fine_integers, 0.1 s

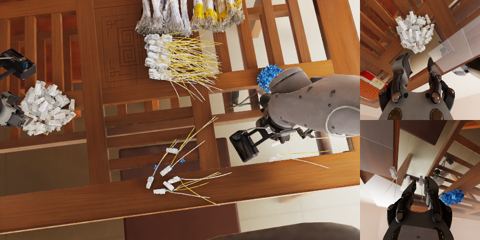R 431 -213 18, 0 0 -100, 93 37 0, 21. L 504 365 133, 16 -14 -98, -64 -76 0, 40. Camera 193 41 979, 29 -3 -96, -12 -99 0
43053,-21272,1776,-17548,-25995,12,2059,50408,36550,13268,28663,-10475,3033,3980

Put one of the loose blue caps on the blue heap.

42983,-20455,4468,-17453,-26061,10,2191,50417,36536,13272,28670,-10467,3014,4002
